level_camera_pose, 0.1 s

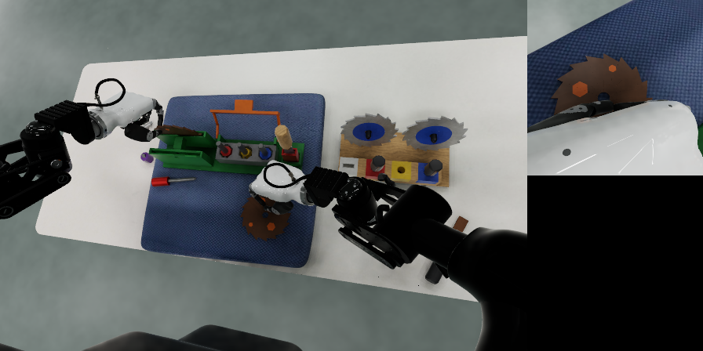R -141 674 108, -51 76 -41, -72 -11 68, 0, tips -36 136 215, -32 151 203, -40 120 159, -60 125 150, -80 130 142. L -363 596 282, 34 94 -8, 17 2 99, 3, tips 36 135 218, 33 155 206, 41 123 159, 61 128 151, 82 135 145. Camera 745, -20 95 25, 98 20 0
R465668277449576459428489568000t500500500i500500500m500500500r500500500l500500500 L409649321534594492517502599003t500500500i500500500m500500500r500500500l500500500

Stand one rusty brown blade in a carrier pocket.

Ri500501500 L409650321534594492517503599000
